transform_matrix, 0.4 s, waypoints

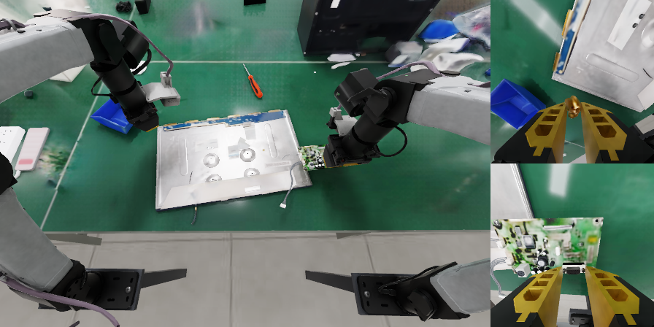R 297 -233 68, 0 1 -100, 12 -99 -1, 30. L 393 268 100, 4 0 -100, -83 -55 -3, 17. Camera 58 6 541, 44 1 -90, 2 -100 0
right matrix: 0.993 0.116 0.004 0.297 0.116 -0.993 0.012 -0.233 0.005 -0.012 -1.000 0.068; gripper: 0.030
left matrix: 0.552 -0.833 0.037 0.393 -0.834 -0.552 0.004 0.268 0.017 -0.033 -0.999 0.100; gripper: 0.017

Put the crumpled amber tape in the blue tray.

right matrix: 0.986 0.158 0.050 0.273 0.158 -0.987 0.015 -0.069 0.052 -0.007 -0.999 0.075; gripper: 0.000
left matrix: 0.811 -0.581 0.059 0.480 -0.583 -0.812 0.012 0.404 0.041 -0.044 -0.998 0.098; gripper: 0.014
